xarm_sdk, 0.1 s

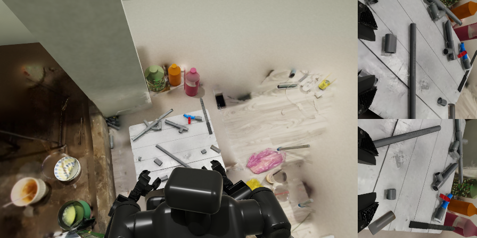R 272 -138 147, 65 30 -70, 45 -89 4, 45. L 240 200 148, 56 -40 -72, -62 -78 -4, 56. Camera 57 43 1509, 37 -2 -93, -9 -100 -1
right.set_servo_cartesian([271.7, -138.5, 147.3, 177.0, -45.3, 28.7])
right.set_gripper_position(468)
left.set_servo_cartesian([240.2, 199.7, 148.3, -176.6, -43.6, -40.7])
left.set_gripper_position(573)

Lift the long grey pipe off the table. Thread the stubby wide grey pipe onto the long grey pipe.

right.set_servo_cartesian([277.7, -93.2, 119.7, 177.7, -41.5, 36.8])
right.set_gripper_position(457)
left.set_servo_cartesian([232.8, 193.4, 120.8, -176.3, -38.6, -53.3])
left.set_gripper_position(567)
